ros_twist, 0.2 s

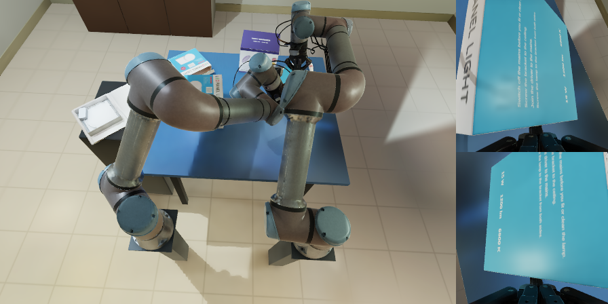R 757 -292 126, -27 -18 -95, 37 89 -27, 0. L 568 -216 122, 12 -50 -86, -34 -83 43, 0. Camera -189 28 986, 49 1 -87, 5 -100 2

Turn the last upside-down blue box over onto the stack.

right_twist: {linear: {x: -0.014, y: 0.011, z: 0.019}, angular: {x: 0.21, y: -0.08, z: -0.21}}
right_gripper: {position: 0.000}
left_twist: {linear: {x: 0.003, y: 0.048, z: 0.020}, angular: {x: 0.22, y: -0.09, z: -0.21}}
left_gripper: {position: 0.000}
